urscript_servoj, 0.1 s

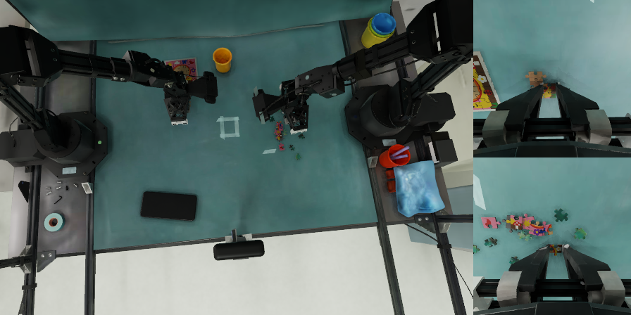R joints -7 4 46 0 40 -13, 30 -194 12, 0 0 -100, 99 10 0, 17. L joints 14 14 31 0 45 15, 89 137 15, 0 0 -100, -100 1 0, 17. Camera -271 -8 861, 21 -1 -98, -10 -100 -1
servoj([-0.1156, 0.0770, 0.7968, 0.0074, 0.6963, -0.2301]) # right
rq_move(190) # right
servoj([0.2518, 0.2415, 0.5373, 0.0012, 0.7827, 0.2599]) # left
rq_move(189) # left

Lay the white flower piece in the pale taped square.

servoj([-0.1120, 0.0513, 0.8003, 0.0012, 0.6959, -0.2213]) # right
rq_move(205) # right
rq_move(205) # left
